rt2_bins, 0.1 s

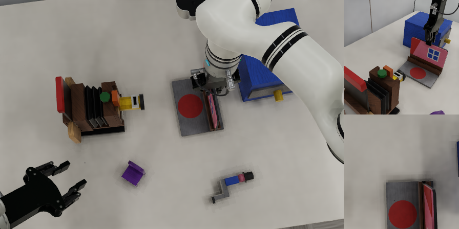R 419 -94 125, 0 0 -100, 4 -100 0, 16. L 276 185 189, 41 -65 -64, -82 -57 6, 38. Camera 168 24 921, 26 -4 -97, -14 -99 0

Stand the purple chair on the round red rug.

0 122 132 132 137 122 132 188 128 122 119 134 135 136 91
